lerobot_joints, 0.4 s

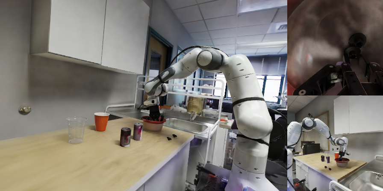R joints -8 21 -9 -106 4 110 -151, 529 -159 177, -28 8 -96, -72 -68 15, 25. Camera 85 741 464, 54 -84 -6, -83 -54 9
{"j1.pos": -8.4, "j2.pos": 21.3, "j3.pos": -9.0, "j4.pos": -106.2, "j5.pos": 3.7, "j6.pos": 110.4, "j7.pos": -150.9, "grip.pos": 28}

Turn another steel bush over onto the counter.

{"j1.pos": -10.2, "j2.pos": 21.9, "j3.pos": -6.7, "j4.pos": -105.6, "j5.pos": 2.0, "j6.pos": 110.7, "j7.pos": -149.7, "grip.pos": 0}
